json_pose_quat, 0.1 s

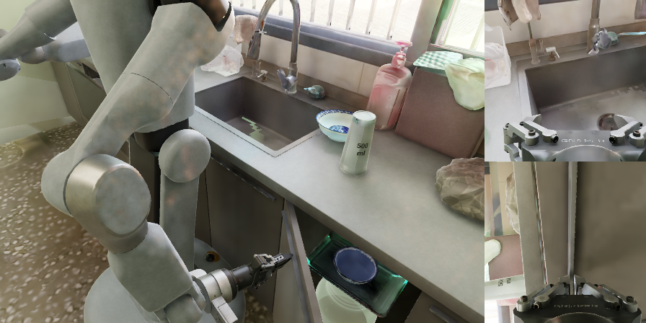R 80 -421 -80, 97 -17 -15, -14 12 -98, 7. L 311 330 138, 79 -24 -56, -30 -95 -2, 102. Camera -354 -729 596, 54 60 -59, 75 -67 0
{"right": {"position": [0.080, -0.421, -0.080], "rotation": [0.440, -0.462, 0.603, -0.479], "gripper": 0.007}, "left": {"position": [0.311, 0.330, 0.138], "rotation": [0.061, 0.872, -0.139, 0.465], "gripper": 0.102}}

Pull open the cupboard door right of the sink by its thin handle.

{"right": {"position": [0.067, -0.414, -0.080], "rotation": [0.424, -0.441, 0.618, -0.493], "gripper": 0.000}}
